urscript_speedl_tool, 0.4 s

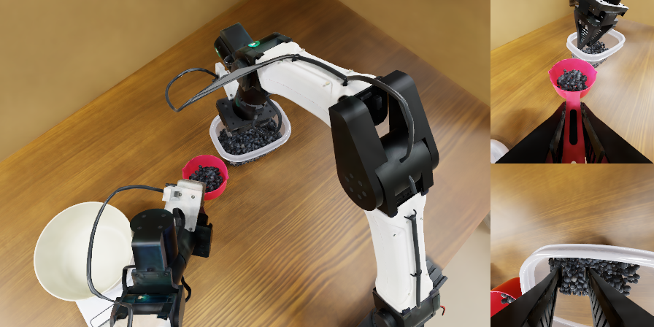R -18 686 406, -22 97 7, 88 17 45, 28. L -94 661 226, 17 56 81, 98 0 -20, 19. Camera 745, 0 90 43, 100 0 0

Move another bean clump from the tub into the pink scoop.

speedl(in_tool([-0.021, 0.015, 0.052, -0.02, -0.13, 0.04]), a=5) # right
rq_move(177) # right
speedl(in_tool([0.000, 0.000, 0.000, 0.00, 0.00, 0.00]), a=5) # left
rq_move(255) # left
